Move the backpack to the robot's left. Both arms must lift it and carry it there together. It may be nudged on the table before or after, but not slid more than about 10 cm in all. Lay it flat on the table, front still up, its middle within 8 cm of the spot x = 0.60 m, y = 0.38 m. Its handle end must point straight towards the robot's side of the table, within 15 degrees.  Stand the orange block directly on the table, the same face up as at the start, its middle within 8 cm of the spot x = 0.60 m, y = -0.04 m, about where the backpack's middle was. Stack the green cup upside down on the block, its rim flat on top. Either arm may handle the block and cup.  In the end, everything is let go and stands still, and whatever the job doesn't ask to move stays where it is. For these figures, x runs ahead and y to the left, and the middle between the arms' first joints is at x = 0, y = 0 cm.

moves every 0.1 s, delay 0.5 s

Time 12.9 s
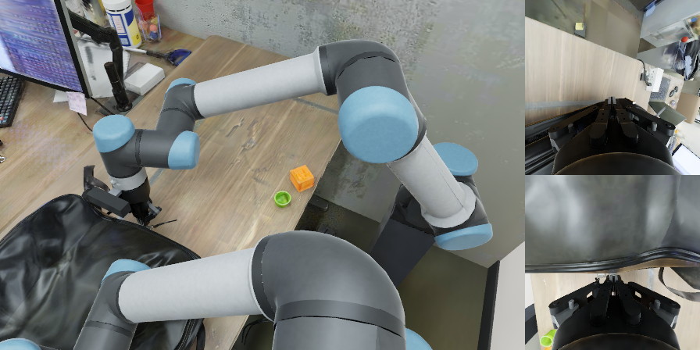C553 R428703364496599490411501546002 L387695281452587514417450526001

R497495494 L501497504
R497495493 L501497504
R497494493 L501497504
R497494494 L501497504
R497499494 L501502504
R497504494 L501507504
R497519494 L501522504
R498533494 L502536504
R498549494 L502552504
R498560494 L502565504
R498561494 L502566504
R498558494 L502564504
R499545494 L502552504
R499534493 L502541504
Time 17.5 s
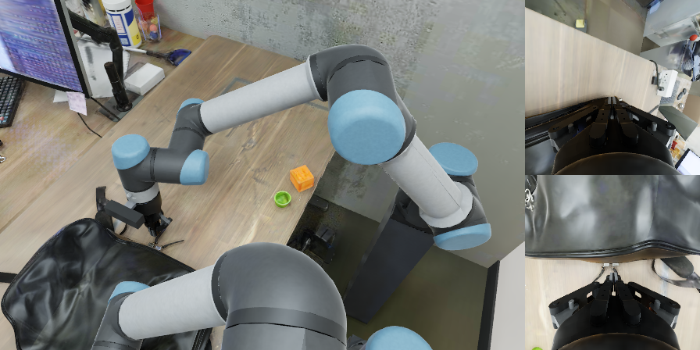C553 R431718367496599489411501546002 L386710278453587515417451526001

R607494553503520498540 L558465567
R608496554503520498532 L559467568
R609497554503521498518 L560467568
R609497553503521498505 L560468568
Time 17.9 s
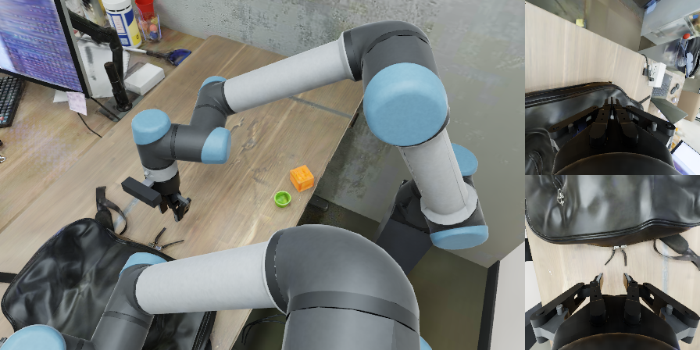C553 R446707375496600491416501554041 L394695288453587515417450526001

R609498553503521498500 L560468568
R609498553503521498500 L560468568
R609498553503521498500 L560468568
R608499552503520498500 L559468567
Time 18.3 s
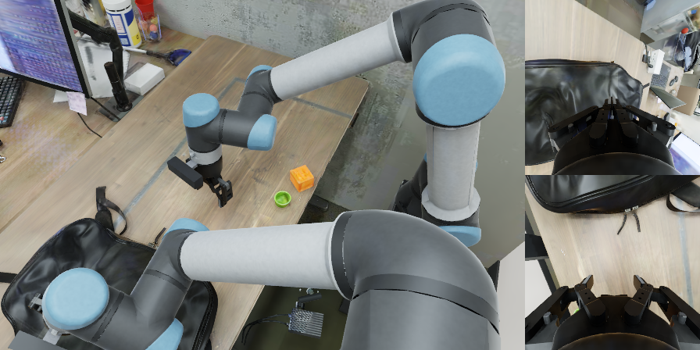C553 R471706387497600494426502567081 L407687304453587515417450526001

R606499551503520499500 L559469566
R594499545502518499500 L552472558
R582500539502515499500 L546476550
R560500527501511499500 L533482535
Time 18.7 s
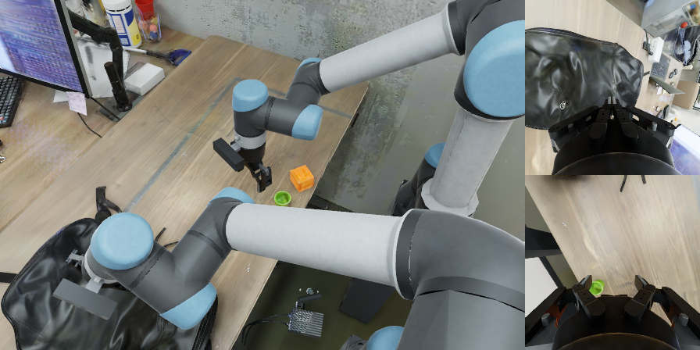C553 R497706400498600497438502579085 L421679321453587515417450526001

R541500518501508499500 L523488523
R524499511501505500500 L513492513
R513499506 L507495507
R507498504 L504496503
